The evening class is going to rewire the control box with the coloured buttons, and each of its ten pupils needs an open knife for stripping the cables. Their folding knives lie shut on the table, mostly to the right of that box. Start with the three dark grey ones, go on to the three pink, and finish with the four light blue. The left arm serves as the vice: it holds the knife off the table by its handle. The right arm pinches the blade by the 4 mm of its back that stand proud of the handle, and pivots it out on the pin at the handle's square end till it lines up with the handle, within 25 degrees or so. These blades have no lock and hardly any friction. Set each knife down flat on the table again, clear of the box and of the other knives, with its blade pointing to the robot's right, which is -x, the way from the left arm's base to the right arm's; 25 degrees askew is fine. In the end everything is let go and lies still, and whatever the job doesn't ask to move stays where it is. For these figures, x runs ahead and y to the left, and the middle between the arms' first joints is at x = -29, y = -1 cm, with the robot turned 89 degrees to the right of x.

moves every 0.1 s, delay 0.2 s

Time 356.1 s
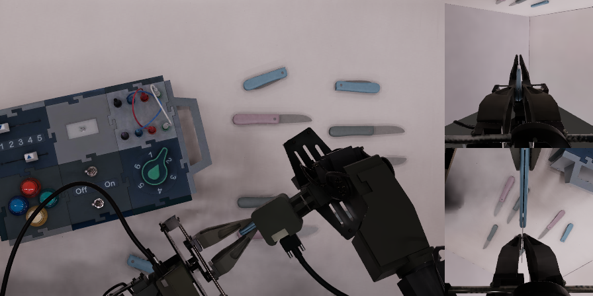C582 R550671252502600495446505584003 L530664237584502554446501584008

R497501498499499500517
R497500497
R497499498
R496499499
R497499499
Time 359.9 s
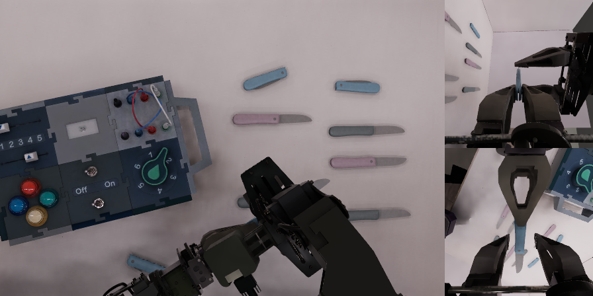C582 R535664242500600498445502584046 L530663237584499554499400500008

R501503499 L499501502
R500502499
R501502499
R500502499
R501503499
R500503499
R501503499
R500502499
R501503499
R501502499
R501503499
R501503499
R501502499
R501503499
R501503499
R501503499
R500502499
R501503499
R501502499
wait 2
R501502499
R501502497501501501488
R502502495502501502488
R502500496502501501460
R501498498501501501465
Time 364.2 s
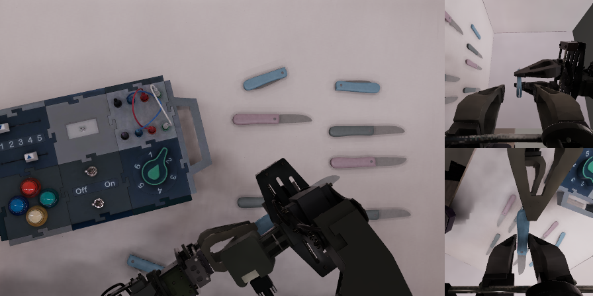C582 R541665243499600499445501584020 L528664237584499555499400500044

R538513491500508500490 L488498492
R541514489500510500490 L496499496
R540516487499510500490 L498499497
R539518485499510500490 L498500497
R538519484499510500490 L497500497
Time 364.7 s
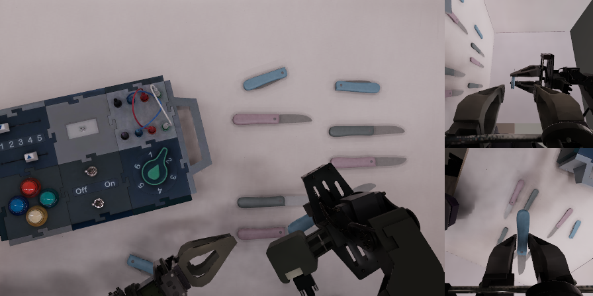C582 R556670241499600500453500588020 L522664233584499555498400500044

R537520483500510500490 L498500497
R536521481499510500490 L498500497
R536522481499510500490 L498500497
R534524481499510500490 L498500498
R533526481499510500490 L498500497
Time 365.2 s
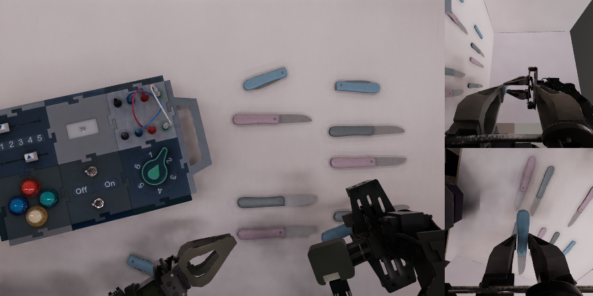C582 R572677235499600500466499594020 L522664233584499555498400500044

R532527480498510500490 L498500497
R530531481498511500490 L498500497
R527534481498511500490 L498500497
R525535481498510500490 L498500497
R521536483498510500490 L498500497
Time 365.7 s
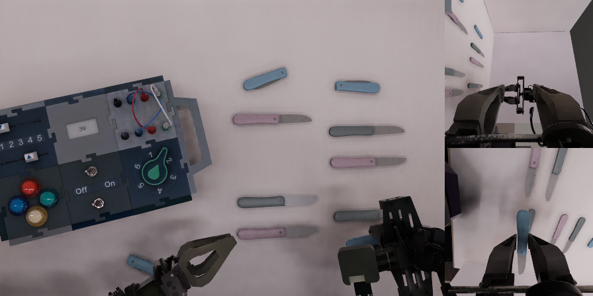C582 R587688230499600501482499598020 L522664233584499555498400500044

R516535486498510501490 L499500498
R511532489498509501490 L499499498
R506522490498505501490
R503519491498502500490
R501518492
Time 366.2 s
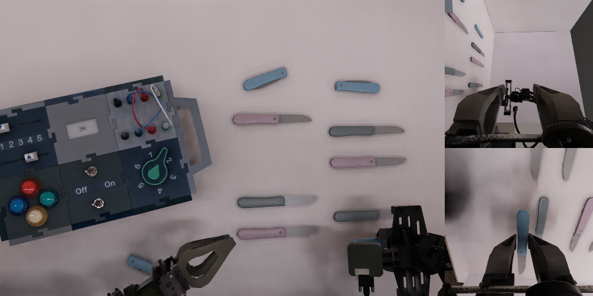C582 R595700227499600502495498600020 L522664232584499555498400500044

R501518493
R501516492497501501490
R500513492497501501490
R500512492
R500512493
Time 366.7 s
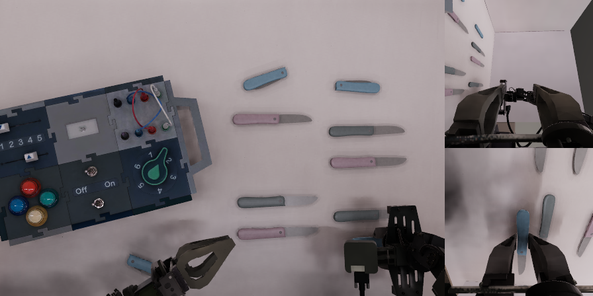C582 R596706227500600502496498600020 L521664232584499554499400500044

R499512493
R499511493
R499508493
R499505493
R499504493
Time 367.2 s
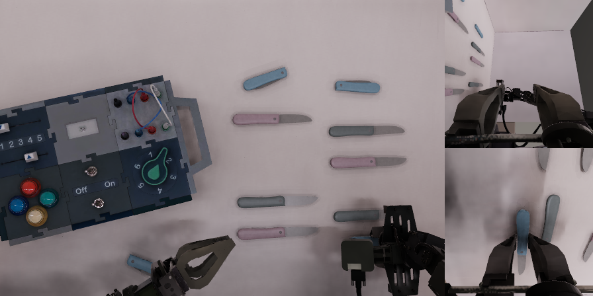C582 R596710227500600501496499600020 L521664232584499554499400500044

R499504493
R499504493
R499503492
R499503492
R499503493
R499503493
R499503493
R499503494
R499502496
R499501497
R499501498
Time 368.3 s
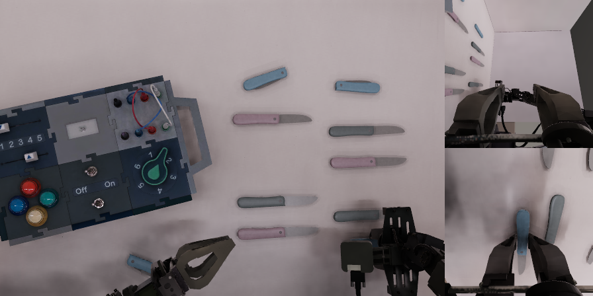C582 R596711225500600500497500600020 L521664232584499554498400500044

hold
hold
R500500499500500500518
R499500499500500501518
R499501498500500501515
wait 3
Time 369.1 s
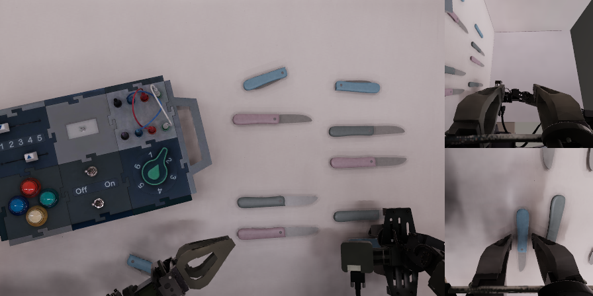C582 R596711225499600500497500600036 L521664232584499554498400500044

hold
R499488499
R500476499
R500467509500509499500
R500464520500517499500
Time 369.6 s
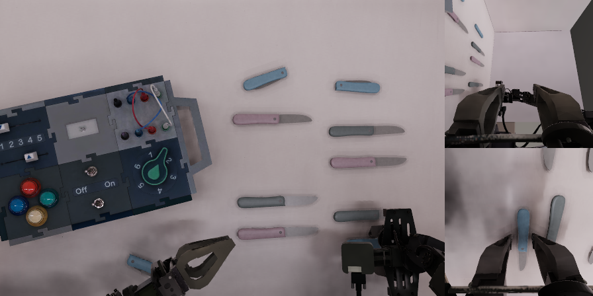C582 R596709225499600500497500600036 L521664232584499554498400500044

R501469534501518499524
R501476543502516499524
R501481544502515499514
R500485546502514499500
R500488548502515499500
